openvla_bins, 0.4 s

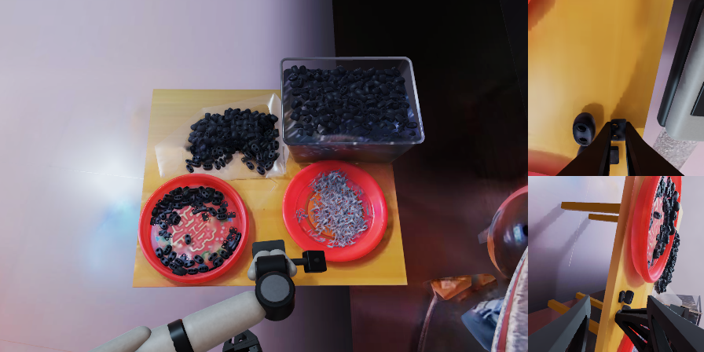R -54 308 872, -31 -55 78, -20 -76 -62, 45. L 15 212 952, 2 38 93, 10 92 -38, 11. Camera 980, -1 -36 -93

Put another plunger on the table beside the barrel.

128 128 128 128 128 128 127 128 128 129 127 126 129 74
